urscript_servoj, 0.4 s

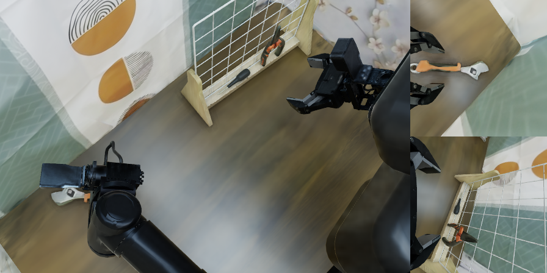R joints 57 -9 -3 -144 -5 29 4, 263 -224 163, 82 14 -56, 16 -99 0, 107. L joints -11 7 -1 -87 70 50 73, 469 247 65, 30 23 -93, 60 -80 0, 60. Camera 178 213 944, 20 -25 -95, -78 -62 0
servoj([0.9874, -0.1655, -0.0485, -2.5053, -0.0849, 0.5084, 0.0704]) # right
rq_move(0) # right
servoj([-0.1906, 0.1166, -0.0183, -1.5167, 1.2171, 0.8774, 1.2670]) # left
rq_move(111) # left

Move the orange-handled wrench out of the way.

servoj([-0.2073, 0.1270, -0.0307, -1.4697, 1.1937, 0.8677, 1.2236]) # left
rq_move(113) # left
